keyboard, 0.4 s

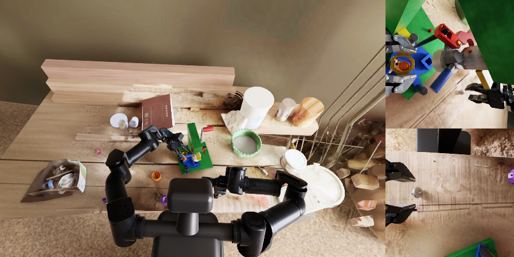R 149 1223 367, -26 97 -1, 3 2 100, 41. L -29 1172 597, 65 69 -32, -46 2 -89, 39. Camera 1276, 2 83 56, 100 -2 0

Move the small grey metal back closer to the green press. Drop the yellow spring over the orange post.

L> f11 x15
